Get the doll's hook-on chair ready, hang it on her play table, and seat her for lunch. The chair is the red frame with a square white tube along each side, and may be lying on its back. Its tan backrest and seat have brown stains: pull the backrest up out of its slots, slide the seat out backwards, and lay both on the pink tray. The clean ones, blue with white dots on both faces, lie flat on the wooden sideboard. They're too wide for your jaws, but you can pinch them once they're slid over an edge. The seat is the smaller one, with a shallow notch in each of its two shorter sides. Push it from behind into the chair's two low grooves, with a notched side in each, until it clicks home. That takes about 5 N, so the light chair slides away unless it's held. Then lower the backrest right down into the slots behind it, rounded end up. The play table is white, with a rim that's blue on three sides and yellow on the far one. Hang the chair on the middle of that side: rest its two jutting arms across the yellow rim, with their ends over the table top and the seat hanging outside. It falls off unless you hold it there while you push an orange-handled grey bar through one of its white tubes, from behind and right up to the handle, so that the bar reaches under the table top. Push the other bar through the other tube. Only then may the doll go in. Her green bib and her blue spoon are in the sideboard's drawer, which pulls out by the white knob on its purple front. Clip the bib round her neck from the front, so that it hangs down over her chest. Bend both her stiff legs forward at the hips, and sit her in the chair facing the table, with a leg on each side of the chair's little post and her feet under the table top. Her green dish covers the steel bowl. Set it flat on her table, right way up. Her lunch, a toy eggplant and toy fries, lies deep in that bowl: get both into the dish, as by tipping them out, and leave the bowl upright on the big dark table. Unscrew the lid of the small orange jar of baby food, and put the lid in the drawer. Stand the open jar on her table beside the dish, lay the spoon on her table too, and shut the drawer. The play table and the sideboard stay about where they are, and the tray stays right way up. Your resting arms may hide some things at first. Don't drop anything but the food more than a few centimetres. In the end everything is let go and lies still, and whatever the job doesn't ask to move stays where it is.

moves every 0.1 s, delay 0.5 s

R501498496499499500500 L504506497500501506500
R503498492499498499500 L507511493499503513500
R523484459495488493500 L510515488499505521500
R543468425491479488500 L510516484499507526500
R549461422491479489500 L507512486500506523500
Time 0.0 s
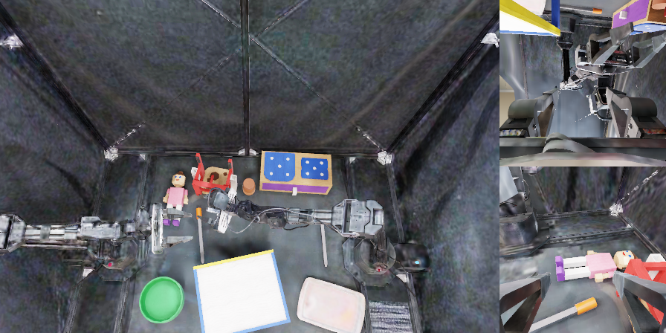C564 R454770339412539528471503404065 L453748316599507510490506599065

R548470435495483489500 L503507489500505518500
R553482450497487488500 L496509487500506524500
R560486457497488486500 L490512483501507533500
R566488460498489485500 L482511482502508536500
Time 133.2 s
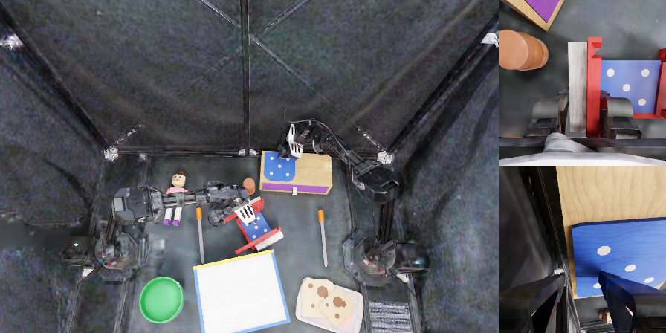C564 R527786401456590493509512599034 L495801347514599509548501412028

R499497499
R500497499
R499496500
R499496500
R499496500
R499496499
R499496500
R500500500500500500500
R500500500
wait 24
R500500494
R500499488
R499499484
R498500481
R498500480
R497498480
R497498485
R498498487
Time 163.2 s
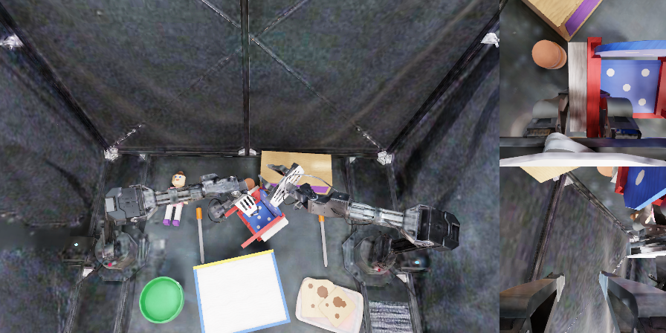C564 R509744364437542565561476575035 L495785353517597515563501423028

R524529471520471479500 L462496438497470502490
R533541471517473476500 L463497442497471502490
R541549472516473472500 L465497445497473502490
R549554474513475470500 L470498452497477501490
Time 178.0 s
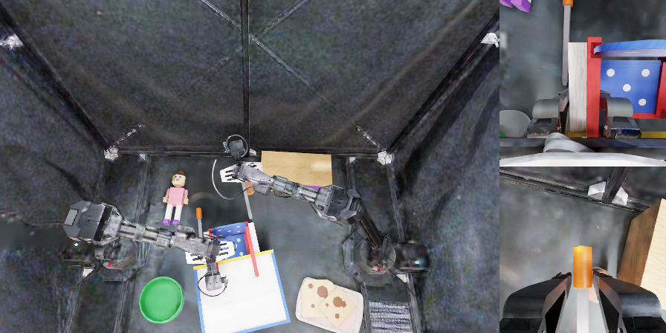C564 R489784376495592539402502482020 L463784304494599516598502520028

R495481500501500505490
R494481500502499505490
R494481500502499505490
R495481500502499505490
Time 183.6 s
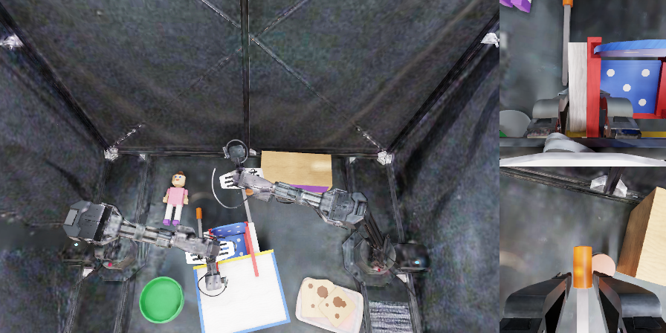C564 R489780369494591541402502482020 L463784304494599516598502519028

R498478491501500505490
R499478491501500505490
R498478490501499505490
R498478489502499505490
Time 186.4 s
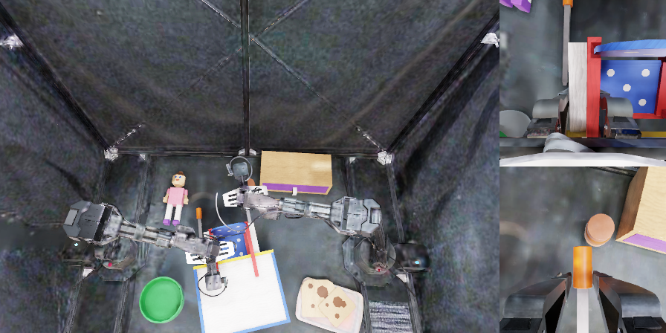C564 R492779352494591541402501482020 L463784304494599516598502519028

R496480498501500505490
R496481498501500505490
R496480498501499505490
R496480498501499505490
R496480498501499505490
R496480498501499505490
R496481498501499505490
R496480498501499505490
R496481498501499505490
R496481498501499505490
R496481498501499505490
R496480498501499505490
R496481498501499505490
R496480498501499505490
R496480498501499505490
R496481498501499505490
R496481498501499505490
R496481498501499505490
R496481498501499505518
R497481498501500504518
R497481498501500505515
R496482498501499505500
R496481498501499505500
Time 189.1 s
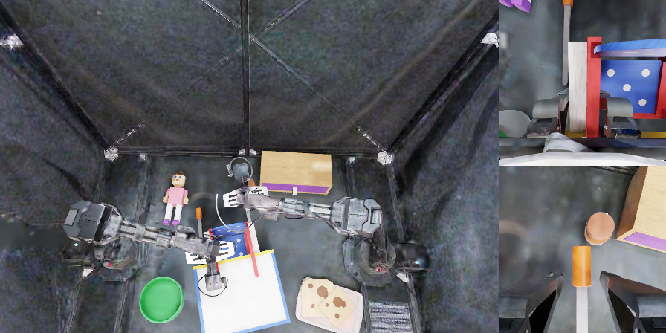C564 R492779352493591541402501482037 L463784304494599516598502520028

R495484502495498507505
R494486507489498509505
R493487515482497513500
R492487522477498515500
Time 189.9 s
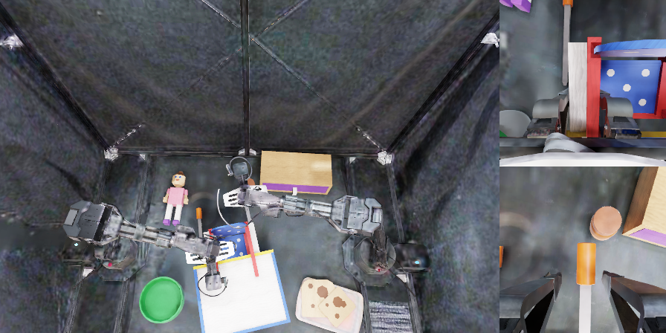C564 R491781351489594532402496479041 L463784304494599516598502520028

R489491513480498513488
R490490513483498512488
R491488508490499508469
R493485505496499506475
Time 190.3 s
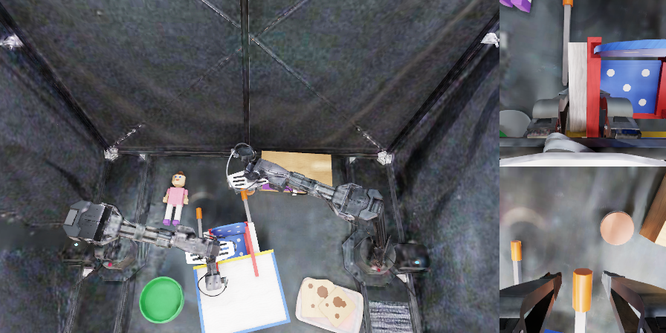C564 R490781358474597502405475480041 L463784304494599516598502520028

R493484501500499505488
R494485500501499505500
R493486501501500505500
R494486501502500504500
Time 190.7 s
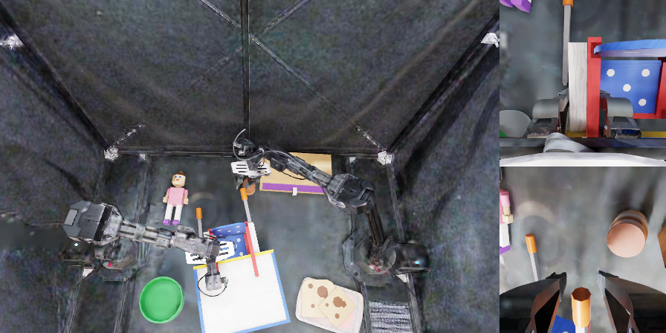C564 R489783363464591478409460486024 L463784304494599516598502520028

R494486501502500504500
R495486500501499504500
R495486501501500504500
R495485501501500504500
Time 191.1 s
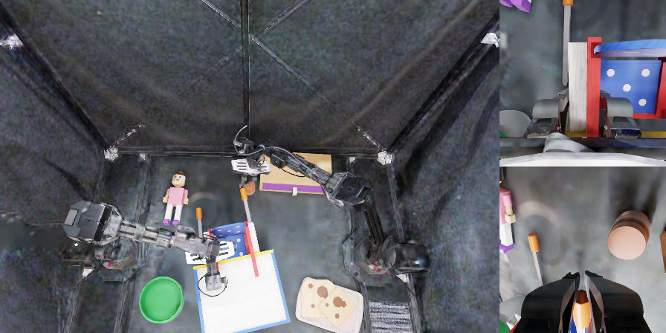C564 R489783364463589475410459487002 L463784304494599516598502520028

R495485500502499504500
R495486500502499504500
R495486500501499504500
R495486501501500504500
R495485501501500504500
R495486501502500504500
R495486501502500504500
R495486500501500504500
R496486501501500503500
R496486500501499503500
R495485500502499504500
R494487501502500504500
R495487502502500504500
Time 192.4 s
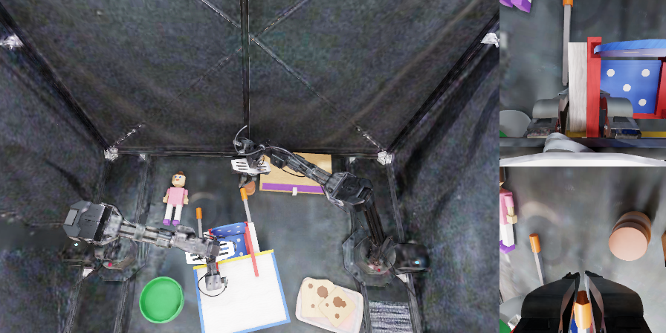C564 R488782364462589476410458487002 L463784304494599516598502520028

R496487501501500503500
R496486501501500504500
R495486501501500504500
R495487500501500504500
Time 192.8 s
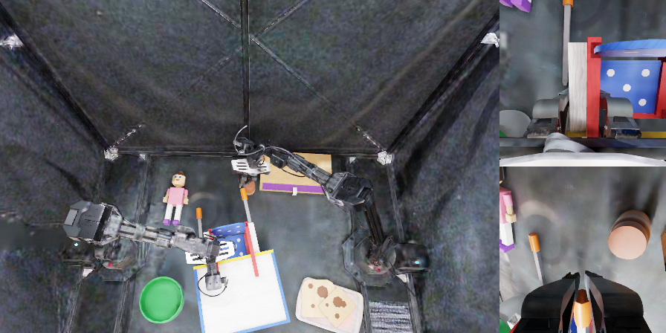C564 R489782364463589475410459487002 L463784304494599516598502520028

R495486499501499504500
R495486501502500504500
R495486500501500504500
R495486500501499503500
R496486501501500503500
R496487501502500504500
R495486502502500504500
R495486502502500504500
R496485501501500504500
R496486501501500503500
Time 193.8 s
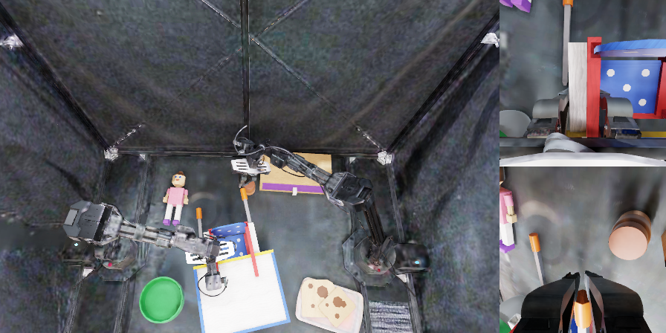C564 R489782364462589475410459487002 L463784304494599516598502520028

R496486497501499504500
R496486495501499504500
R497486494501499504500
R497484491501499504500
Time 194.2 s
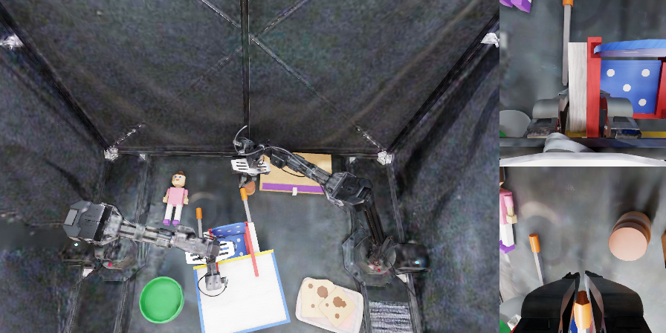C564 R488783364462589475410458487002 L463784304494599516598502520028

R497482489501499504500
R496478491501499505500
R496477491501499505500
R496478491501499505500
R496479491501499505500
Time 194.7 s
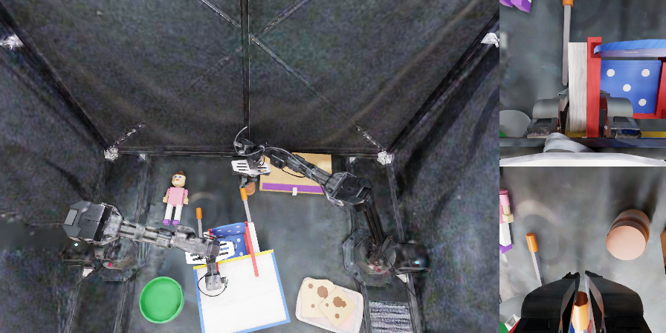C564 R489784363463589475410459487002 L463784304494599516598502520028

R496479489501499505500
R496479487501499505500
R495478488502499505500
R495478488502498505500
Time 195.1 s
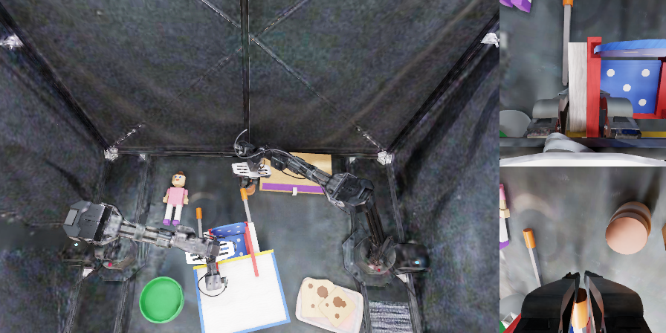C564 R490785361464589473409460487002 L463784304494599516598502520028

R496479488501499505500
R496480489501499505500
R496480489501499505500
R496480487501499504500
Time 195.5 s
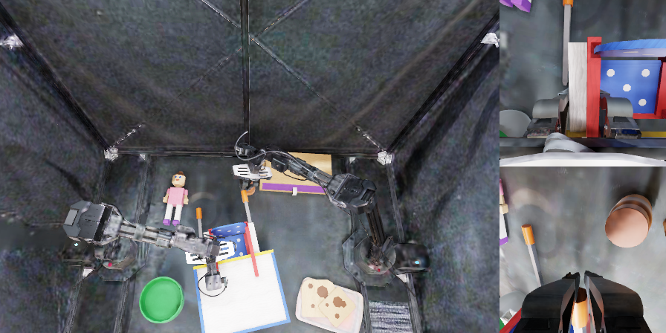C564 R490784358464589473409459487002 L463784304494599516598502520028

R496480488501499504500
R496479488501498505500
R497480489501499505500
R496480490500499505500
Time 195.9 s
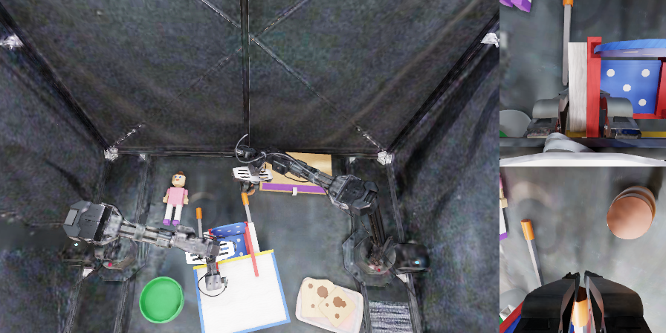C564 R491784356464589472410459487002 L463784304494599516598503520028

R496480490501499505500
R496481489501499505500
R496480489501499505500
R497480490501499505500
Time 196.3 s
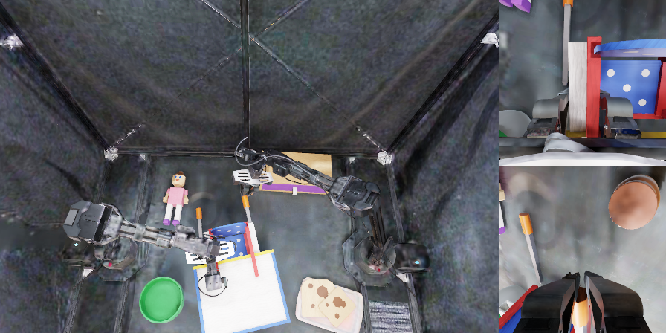C564 R491784353464589471410460487002 L463784304494599516598502520028

R497481490500499504500
R496481491500499504500
R497482490500499504500
R497482488501499504500
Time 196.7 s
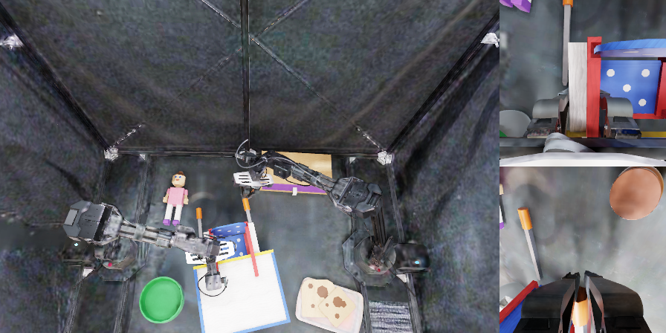C564 R491784350464589471410459487002 L463784304494599516598502520028

R497481489501499505500
R496481489501499505500
R497482490500500505500
R497482491500500505500
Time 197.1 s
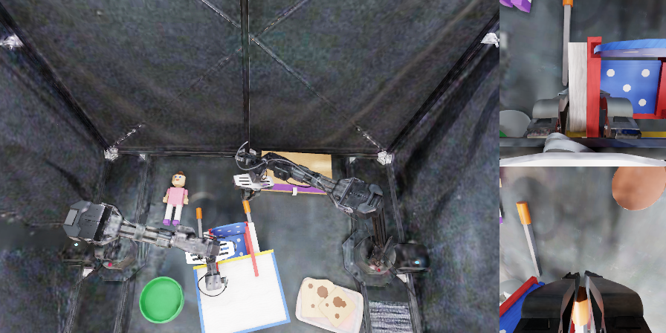C564 R492784348465589470410459486002 L463784304494599516598502519028

R497482490501500505500
R497482489501499504500
R497482490500499504500
R497482491500499504500
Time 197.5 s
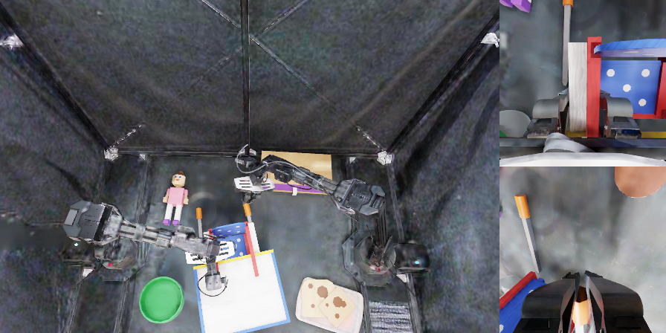C564 R492784345465588469410459486002 L463784304494599516598502519028

R497482490500500504500
R497483490500500504500
R497482489501499505500
R497482490501499505500
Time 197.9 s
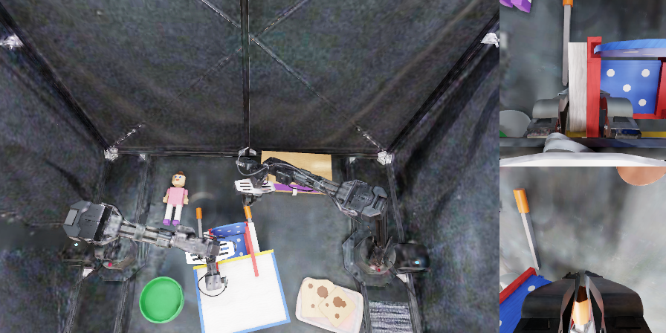C564 R493784343465588468410459486002 L463784304494599516598502519028

R497482490500499505500
R496482489500499504500
R497483490500500504500
R497483490500500504500
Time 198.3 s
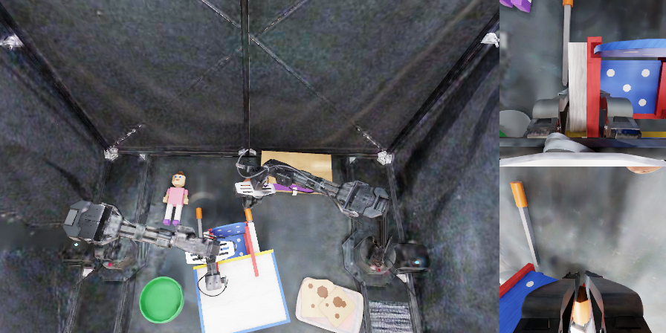C564 R493784340466588467410460486002 L463784304494599516598502519028

R497483491500499505500
R496483492501499505500
R496484492500498504500
R496483491500498504500
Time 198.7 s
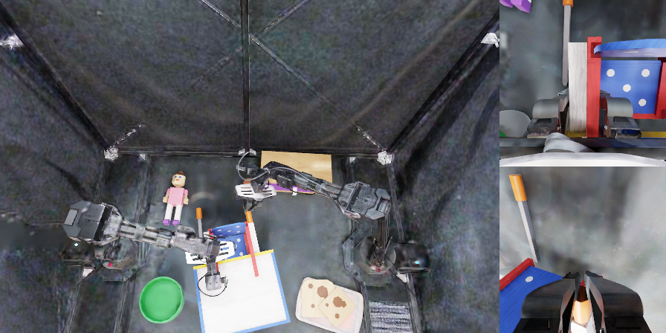C564 R494783338466588466410459486002 L463784304494599516598502519028

R496483492500498504500
R496483492500498504500
R496483492500498504500
R496483492500498504500
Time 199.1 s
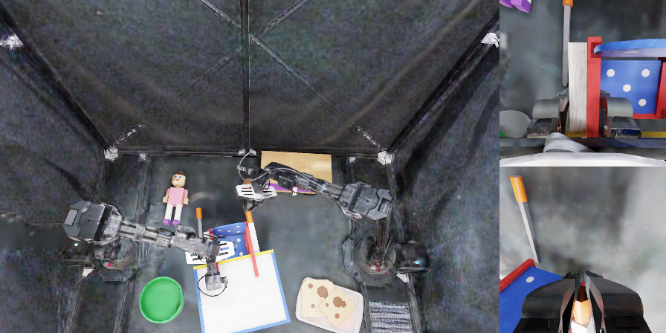C564 R494783338465588467410459487002 L463784304494599516598502519028

R496483492500498504500
R496484492500498504500
R496483492500498504500
R496484492500498504500
R496483492500498504500
R496484492500498504500
R496484492500498504500
R496483492500498504500
R496483492500498504500
R496484492500498504500
R496483492500498504500
R496484492500498504500
R496483492500498504500
R496484492500498504500
R496483492500498504500
R496484491500498504500
R496483492500498504500
R496484492500498504500 L500499500500500500522
R496483492500498504500 L500499500500500500522
R496484491500498504500 L500500500500500500518
R496484492500498504500
R496484492500498504500
R496484491500498504500
R496483492500498504500
R496483492500498504500
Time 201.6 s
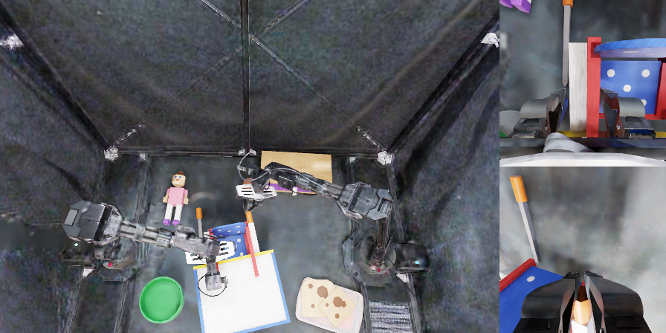C564 R494783338465588467410459487002 L463784304494599516598502519048

R496483492500498504500
R495479500501499504500
R493477509501501504500
R502457511501500504500 L501487498
R512442511502499505500 L501474496
R513440502505487507500 L503463495
R509445490509476510500 L504459493
R503455479511466511500 L501459495
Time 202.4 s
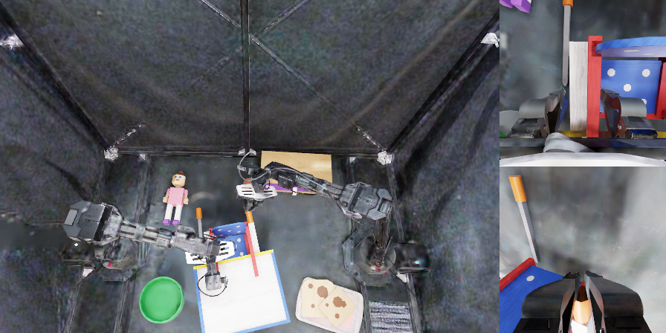C564 R494783338465588467410459487002 L463784304494599516598502519049

R500460472512461512500 L498461498498500500500
R498463468513458512500 L477467514493500501500
R498463469513458513500 L458473530487500503500
R499465469512458512500 L453489546485499502496
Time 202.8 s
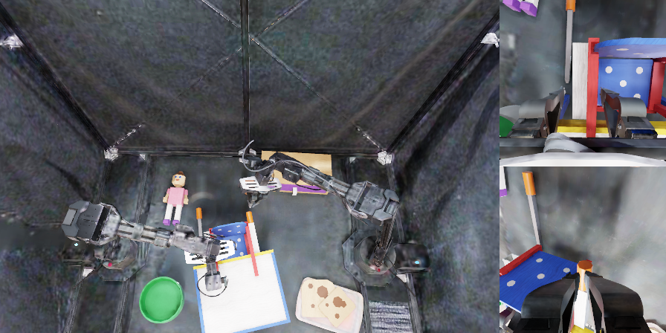C564 R498771340467588465412458478002 L463776303493598516598503520049

R499465469512458512500 L456506550484498502500
R499468470512458512500 L470524546484499499500
R499470469511458512500 L480534542485500497500
R499475469510458511500 L490547543485500496500
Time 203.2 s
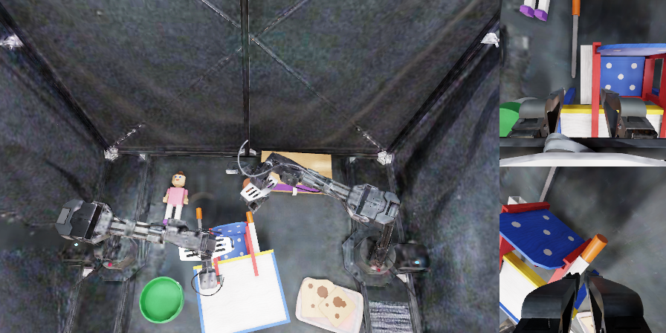C564 R500763331477590463438457434002 L459764304492599511598505518049

R499478469509457510500 L495554544485500495500
R499484468509457509500 L497559543485499495500
R500488468508457508500 L498558541485499495500
R500492468507457508500 L498549533487499496500
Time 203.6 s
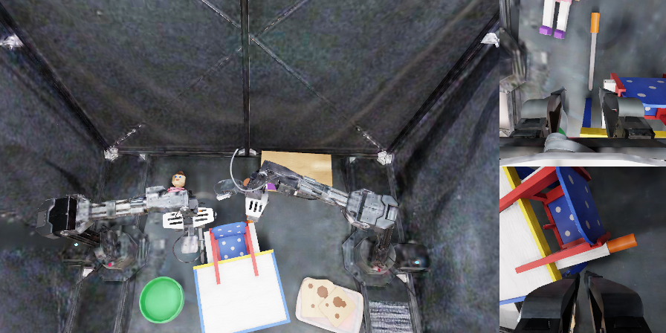C564 R501756322485593466479463409002 L447764319491599495598509516046

R500495468506458507500 L498541526489498496500
R500497468506458507500 L498531518491499497500
R500497467506457506500 L498525514493499499500
R500498468506457506500 L498519509495499500500
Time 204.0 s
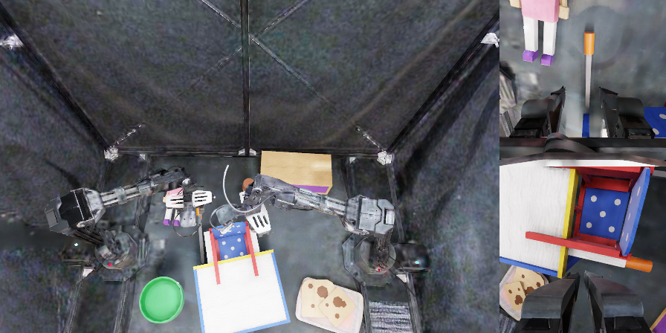C564 R502752311494596472539477411002 L446783337499597476599504512046

R500499468506457506500 L500514508496499499500
R500497470505460506500 L501508506497500499500
R500497472505463506500 L500504504
R499499477503471505500 L500502502
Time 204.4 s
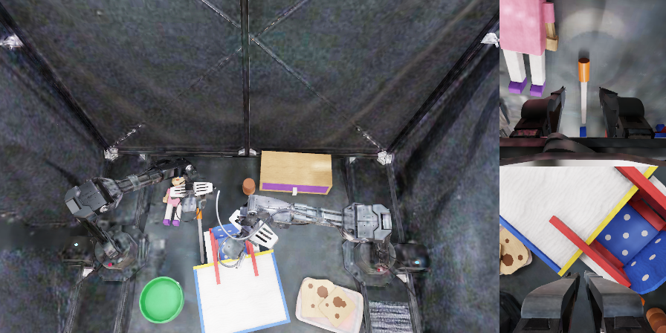C564 R502753303501598479577486438002 L446795346504594466599500512046

R500501482502478504500
R500505489501487503500 L499502501
R501508493500493502500
R501509495499496502500
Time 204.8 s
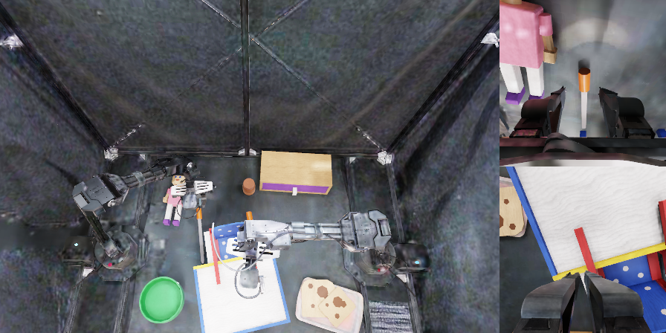C564 R502755293506599489599493486002 L445800349504593462599500512046

R501509496
R501505496
R501501496
R501496496498499503500
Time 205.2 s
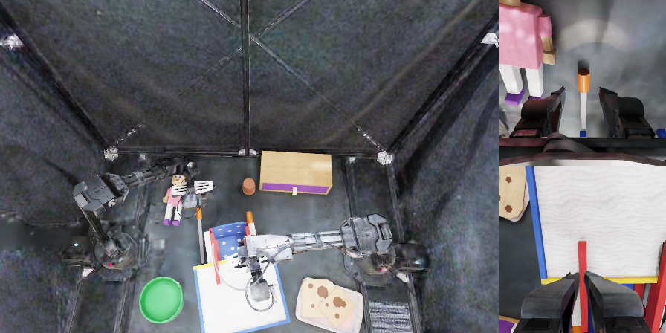C564 R502758288505600495599496515002 L445800349504592462599500512046

R501492496498499503500
R501490496
R500488496498499503500
R501488496498499503500
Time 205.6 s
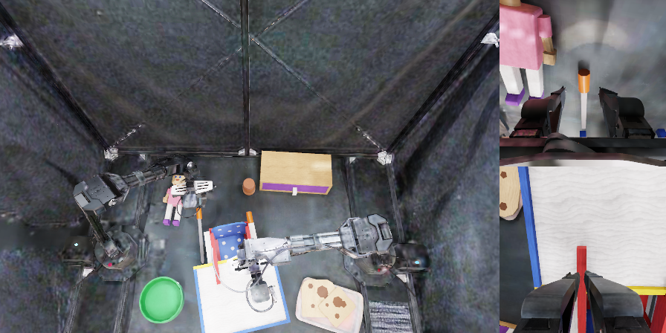C564 R502764288506600496598495517002 L445800349505592462599500512046

R501489496498499502500
R501488496498499503500
R500488496498499503500
R500488496498499503500
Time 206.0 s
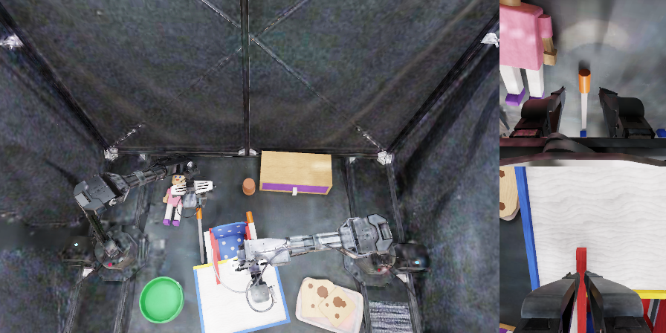C564 R502766288506600496598495517002 L445800349504592461599501512046

R500488496499499503500
R500488496498499503500
R501489496498499503500
R500488495498499503500
R500488495498499503500
R500488495498499503500
R501488495498499503500
R501488495498499503500
R501488495498499503500
R501489495498499502500
R501488495498499503500
R500489497
R500489497499499503500
R500491497
R500491497
R500491497
R500491497
R500491497 L501507497
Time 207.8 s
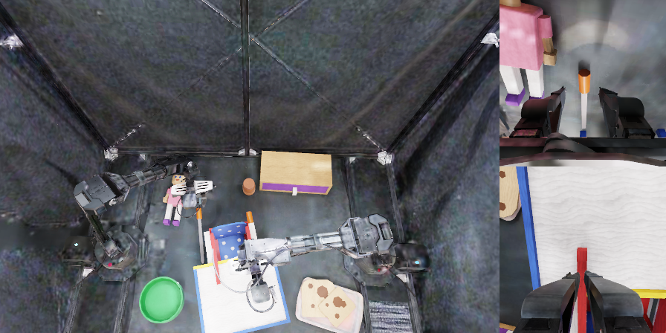C564 R502765287506600495598495517002 L445800349504592461599501513046

R500491498 L502514494
R500491498 L501520490
R500493497 L499523486
R499496497 L499522484
R499497498 L499521486
R499498499 L499518487
R499498499 L498515489
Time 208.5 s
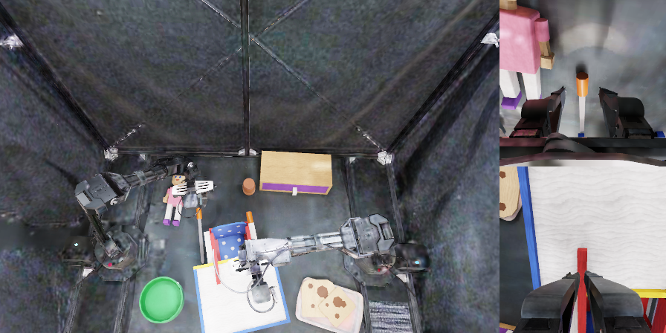C564 R502765287505600495598496518002 L446802350506592462599500514046

R499498499 L497509491
R499497500 L497505492
R499497499 L497503493
R499498499 L497504493
